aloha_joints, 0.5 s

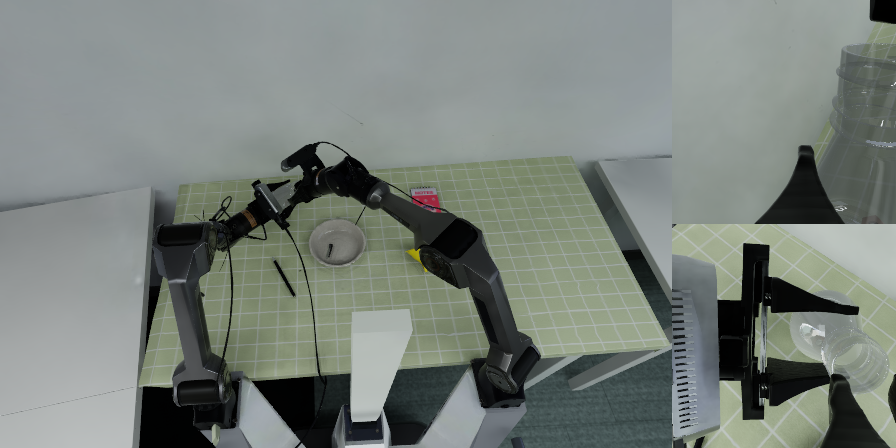R joints 43 126 -114 0 39 0, 453 98 165, 51 44 -74, 65 -76 -1, 26. L joints 0 127 -63 55 -66 11, 492 134 104, 66 -74 -11, -65 -49 -58, 49. Camera -187 35 930, 57 -1 -82, -6 -100 -3
[0.007, 2.220, -1.103, 0.964, -1.161, 0.187, 0.49, 0.742, 2.203, -1.983, -0.002, 0.683, 0.008, 0.26]

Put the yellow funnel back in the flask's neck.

[-0.083, 2.224, -1.117, 0.820, -1.123, 0.162, 0.44, 0.617, 2.032, -1.738, -0.004, 0.830, 0.020, 0.46]
